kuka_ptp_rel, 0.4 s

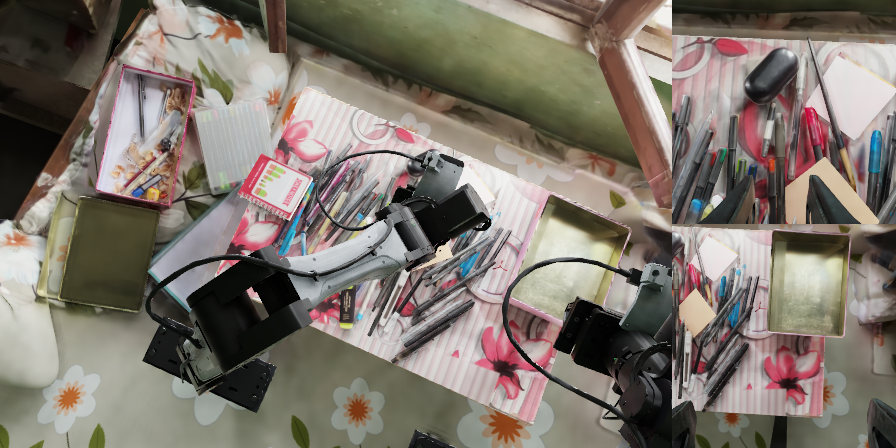R joints -6 75 92 -82 -5 -8, 267 -243 378, 42 4 -91, 6 -100 -2, 85. L joints -38 110 72 -25 -22 -35, 389 10 152, 56 5 -83, 5 -100 -2, 27. Camera 111 49 1126, 18 8 -98, 40 -92 0

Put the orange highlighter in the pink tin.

R: PTP_REL {A1 23.98, A2 -1.12, A3 -13.87, A4 11.43, A5 10.58, A6 21.26}
R: GRIP(51.0)
L: PTP_REL {A1 13.97, A2 -13.62, A3 -14.58, A4 3.87, A5 7.42, A6 12.32}
L: GRIP(28.1)
